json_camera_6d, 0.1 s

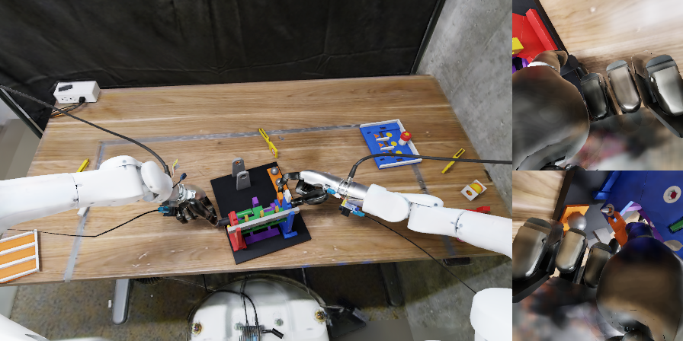R 74 75 906, -81 52 27, 30 77 -56, 19, tips -16 -151 237, -16 -179 239, 3 -143 142, 23 -147 143, 40 -148 124. L -110 150 908, 52 81 27, -30 -12 95, 15, tips -40 154 229, -41 179 230, -19 151 138, 1 153 133, 18 163 120. Camera 875, 0 -55 -83
{"right": {"position": [0.074, 0.075, 0.906], "rotation": [0.497, 0.375, 0.782, 0.303, 0.770, -0.562], "gripper": 0.019, "thumb": [-0.016, -0.151, 0.237], "index": [-0.016, -0.179, 0.239], "middle": [0.003, -0.143, 0.142], "ring": [0.023, -0.147, 0.143], "little": [0.040, -0.148, 0.124]}, "left": {"position": [-0.110, 0.150, 0.908], "rotation": [-0.799, 0.574, -0.178, -0.297, -0.120, 0.947], "gripper": 0.015, "thumb": [-0.040, 0.154, 0.229], "index": [-0.041, 0.179, 0.230], "middle": [-0.019, 0.151, 0.138], "ring": [0.001, 0.153, 0.133], "little": [0.018, 0.163, 0.120]}}

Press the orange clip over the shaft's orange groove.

{"right": {"position": [0.073, 0.078, 0.911], "rotation": [0.495, 0.376, 0.783, 0.303, 0.770, -0.562], "gripper": 0.000, "thumb": [-0.016, -0.151, 0.237], "index": [-0.016, -0.179, 0.239], "middle": [0.003, -0.143, 0.142], "ring": [0.023, -0.147, 0.143], "little": [0.040, -0.148, 0.124]}, "left": {"position": [-0.112, 0.144, 0.910], "rotation": [-0.797, 0.579, -0.173, -0.302, -0.134, 0.944], "gripper": 0.000, "thumb": [-0.040, 0.154, 0.229], "index": [-0.041, 0.179, 0.230], "middle": [-0.019, 0.151, 0.138], "ring": [0.001, 0.153, 0.133], "little": [0.018, 0.163, 0.120]}}
